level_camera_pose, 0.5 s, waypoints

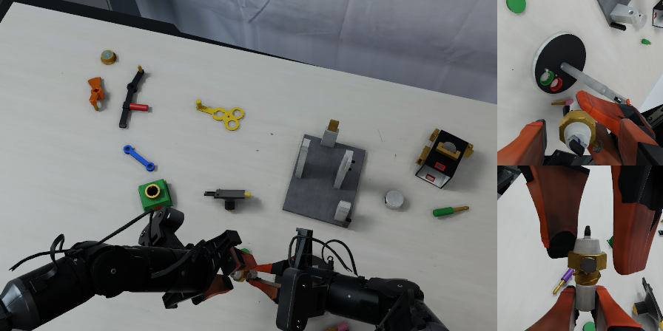R 13 747 162, -84 46 29, 15 -32 93, 13. L -20 719 160, 70 70 13, 61 -68 42, 52. Camera 895, 0 91 42, 100 0 0
R503687291416546529515468593013 L495680290570570513561432542052

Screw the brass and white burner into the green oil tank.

R503687291416546529515468593010 L495681290569571512561433542049
